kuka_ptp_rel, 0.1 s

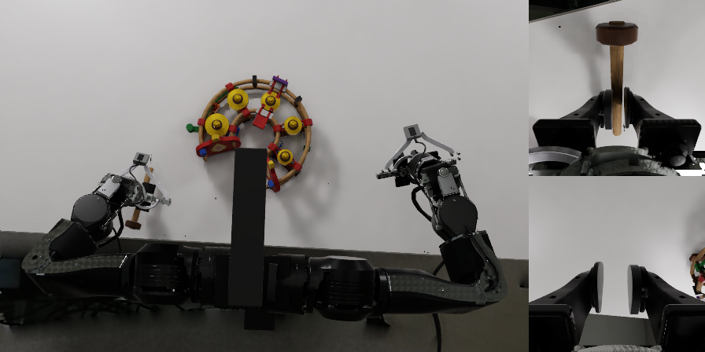R joints 7 67 -22 101 66 2 -53, 287 -306 148, 45 11 -89, -26 97 -1, 25. L joints 0 -62 36 103 -59 14 58, 174 279 44, 9 -2 -100, 18 98 -1, 13. Camera 10 -17 1560, 15 1 -99, 7 -100 0

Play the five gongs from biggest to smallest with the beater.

R: GRIP(25.5)
L: PTP_REL {A1 0.12, A2 -0.90, A3 -0.45, A4 1.24, A5 -0.65, A6 0.48, A7 0.49}
L: GRIP(0.0)
